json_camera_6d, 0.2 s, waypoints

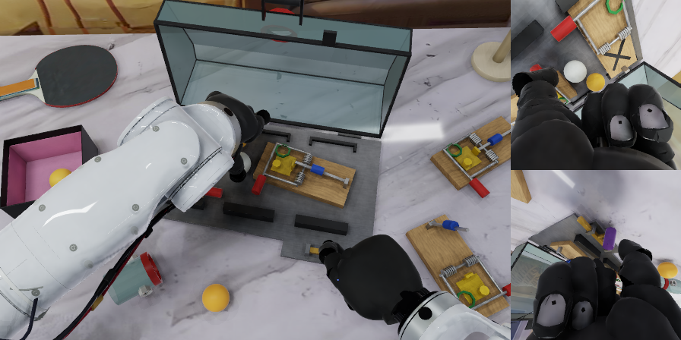R 128 141 636, -14 30 94, 17 95 -28, 36, tips -60 -108 191, -48 -154 203, -50 -116 104, -25 -109 113, -14 -107 107. L -37 -34 720, 4 48 88, 14 -87 47, 59, tips -36 102 213, -21 167 217, -23 116 122, -2 109 119, 11 106 111. Camera 698, -4 -48 -88
{"right": {"position": [0.128, 0.141, 0.636], "rotation": [0.976, -0.118, 0.181, 0.166, 0.945, -0.281], "gripper": 0.036, "thumb": [-0.060, -0.108, 0.191], "index": [-0.048, -0.154, 0.203], "middle": [-0.050, -0.116, 0.104], "ring": [-0.025, -0.109, 0.113], "little": [-0.014, -0.107, 0.107]}, "left": {"position": [-0.037, -0.034, 0.720], "rotation": [-0.990, -0.100, 0.098, 0.135, -0.874, 0.467], "gripper": 0.059, "thumb": [-0.036, 0.102, 0.213], "index": [-0.021, 0.167, 0.217], "middle": [-0.023, 0.116, 0.122], "ring": [-0.002, 0.109, 0.119], "little": [0.011, 0.106, 0.111]}}

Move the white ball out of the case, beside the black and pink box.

{"right": {"position": [0.128, 0.141, 0.636], "rotation": [0.976, -0.117, 0.182, 0.166, 0.945, -0.281], "gripper": 0.040, "thumb": [-0.060, -0.109, 0.191], "index": [-0.048, -0.153, 0.203], "middle": [-0.050, -0.116, 0.104], "ring": [-0.025, -0.109, 0.113], "little": [-0.014, -0.107, 0.107]}, "left": {"position": [-0.039, -0.039, 0.723], "rotation": [-0.972, -0.192, 0.137, 0.234, -0.859, 0.456], "gripper": 0.062, "thumb": [-0.036, 0.102, 0.213], "index": [-0.021, 0.167, 0.217], "middle": [-0.023, 0.116, 0.122], "ring": [-0.002, 0.109, 0.119], "little": [0.011, 0.106, 0.111]}}
